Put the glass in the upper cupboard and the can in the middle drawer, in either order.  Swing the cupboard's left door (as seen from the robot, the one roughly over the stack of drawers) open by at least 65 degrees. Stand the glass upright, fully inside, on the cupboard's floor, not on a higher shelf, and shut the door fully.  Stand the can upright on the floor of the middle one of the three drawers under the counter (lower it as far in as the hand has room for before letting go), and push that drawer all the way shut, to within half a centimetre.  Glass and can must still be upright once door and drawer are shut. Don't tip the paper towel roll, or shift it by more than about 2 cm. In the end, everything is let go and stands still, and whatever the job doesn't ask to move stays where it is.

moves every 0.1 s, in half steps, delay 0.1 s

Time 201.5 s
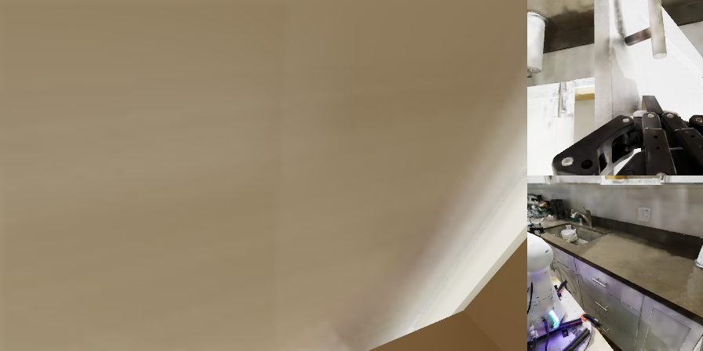C535 R443595538581559502499498600000e332628460

R567494424495494497500
R554496437495494497500
R558496439493494496500
R561496441494494494500
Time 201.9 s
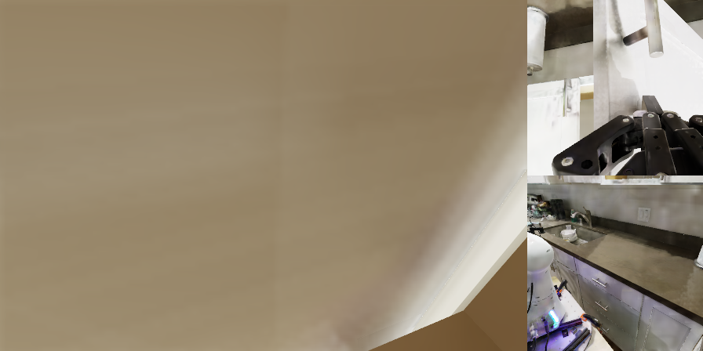C535 R451594528580559504497497600000e332628456

R568496438494494494500
R576496436496494495500
R582496435495494497500
R585496437495494497500e520484491
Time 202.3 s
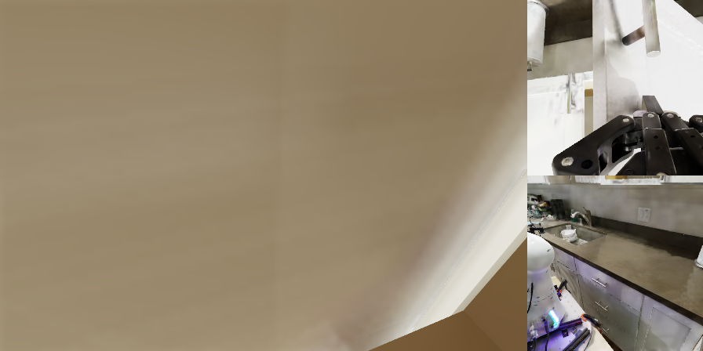C535 R461594520581559506494497600000e334628453

R566496456495494497500e516486496
R570496461493494496500
R577496462493494496500
R589494458492494498500
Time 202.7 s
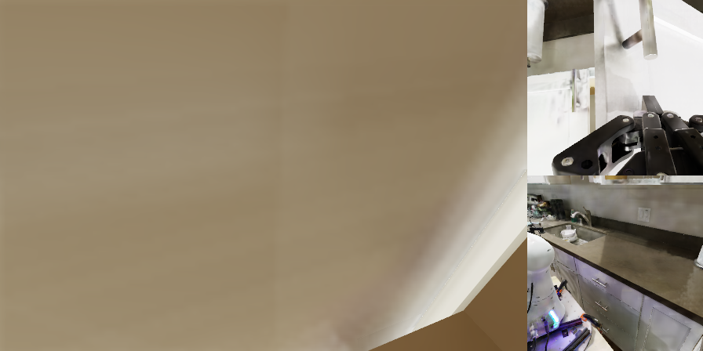C535 R470595512581558509491497600000e336626452

R573494465494496499500
R582494465494496499500
R587492468492496498500
R595490466493494496500
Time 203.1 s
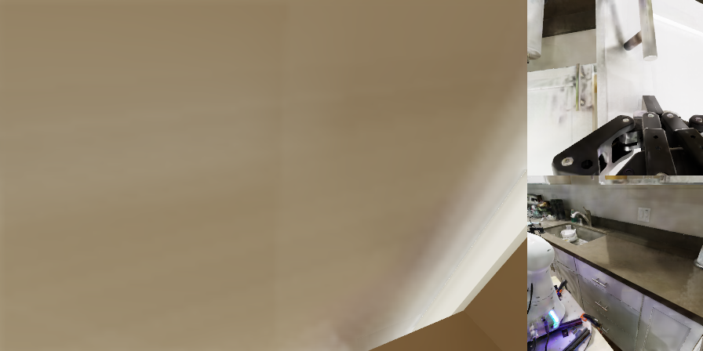C535 R480595507581558510490497599000e339623451

R578490475494494499500
R584490476494494499500
R590486479494494499500
R600482478494494499500
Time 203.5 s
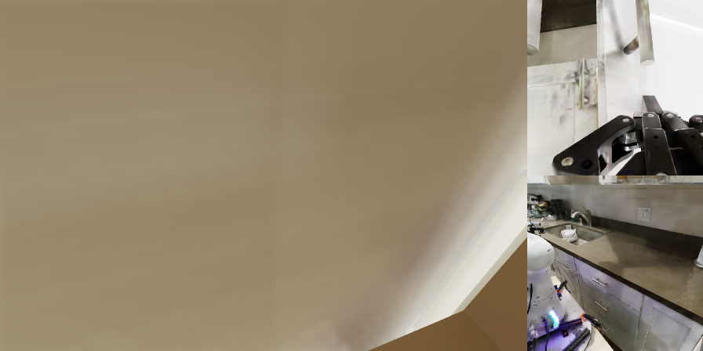C535 R491596503580558512487497599000e344620451

R582482484494496499500
R590482487492496498500
R596482488492494498500
R606482487493494496500
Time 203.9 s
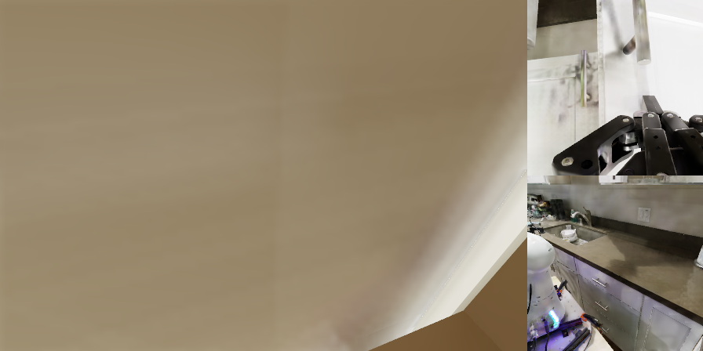C535 R502596500580558514485497599000e351615452

R588484490495494497500
R593484493494494499500
R595482497494494499500
R605482500494492499500
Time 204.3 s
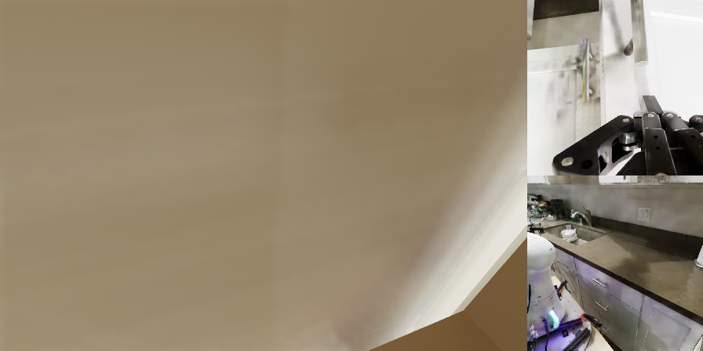C535 R513596498580558515483498599000e360611453

R615482504497492498500
R620484507497492498500
R600484509497494498500
R593484512497494498500
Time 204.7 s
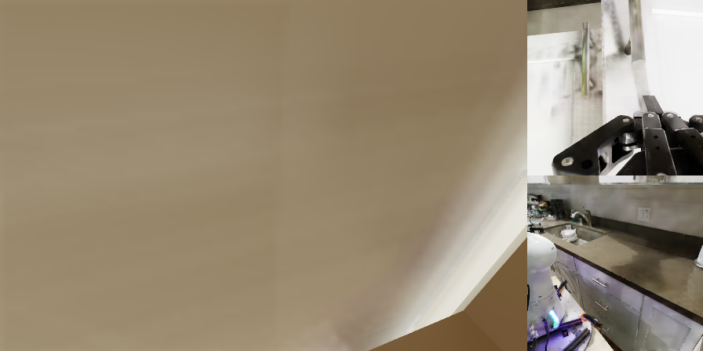C535 R527596497580558517480498598000e370607455

R591482515497494498500
R586482517497492498500
R584482516497494498500
R577482516495494497500
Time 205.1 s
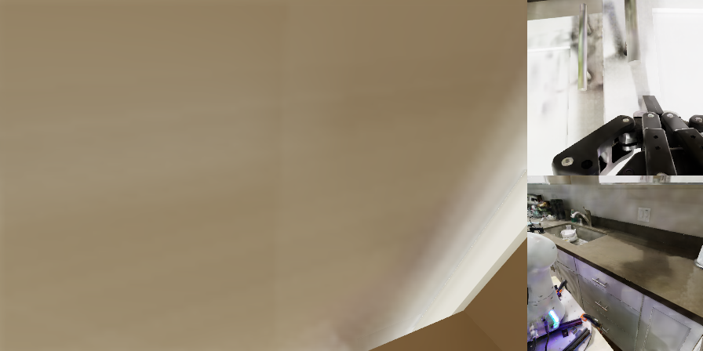C535 R537596499579558519479498598000e379604458

R570482516495494497500
R562484517495494497500
R556484515497496498500
R552486515497496498500
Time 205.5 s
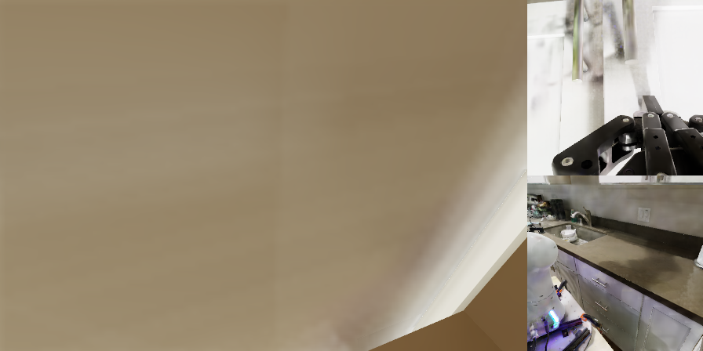C535 R545596500579558520477498597000e386603461

R547486515497496498500
R538486511495496497500
R535486512495496497500
R533486511
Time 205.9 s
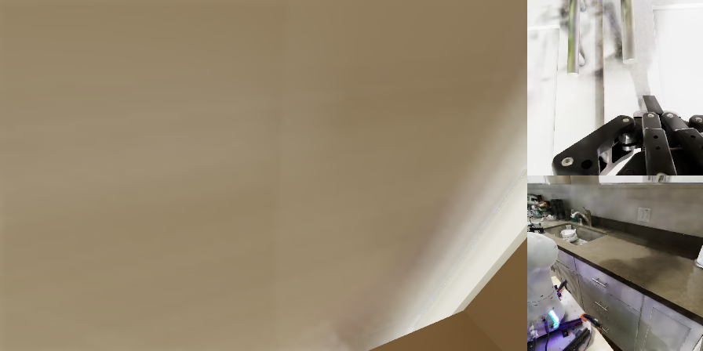C535 R549596501579558520476498597000e390603463

R533488511
R535488512
R535490512
R535490512
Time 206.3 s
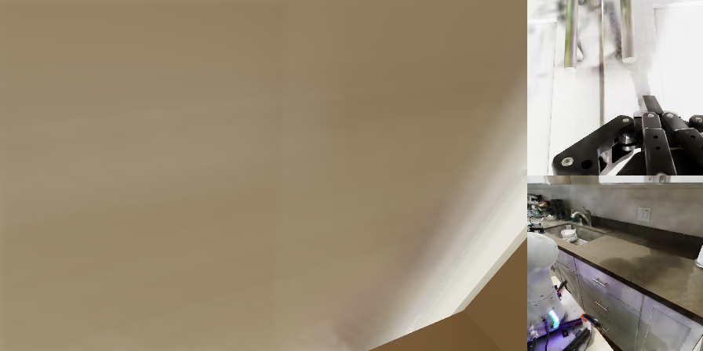C535 R552595502579558521476498597000e393603465

R530490511
R524490510
R519490507
R516490508
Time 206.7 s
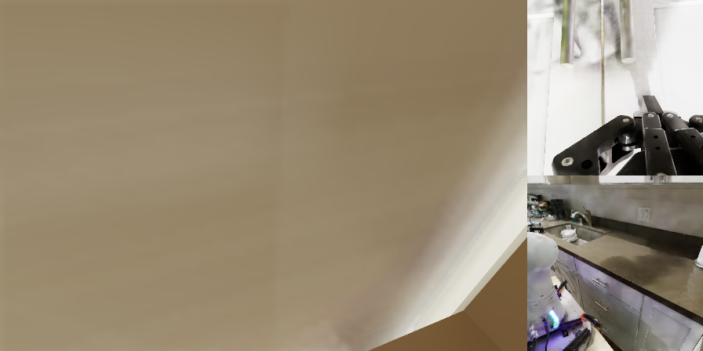C535 R554595503579558520476498597000e395603466

R515490507
R513492506
R510494503
R510494503
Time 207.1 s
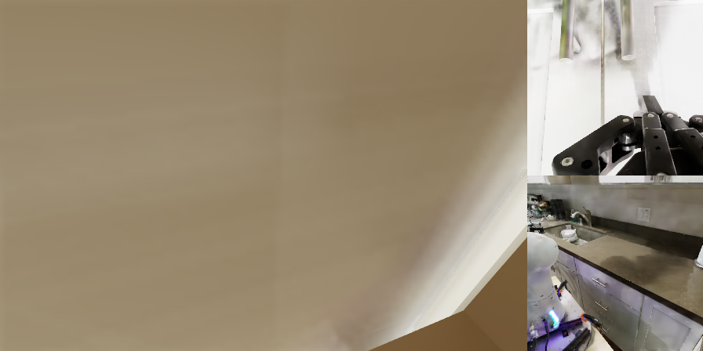C535 R555595503579558521475499597000e395603466

R481494496
R453494485
R448496485
R423500477499500502540
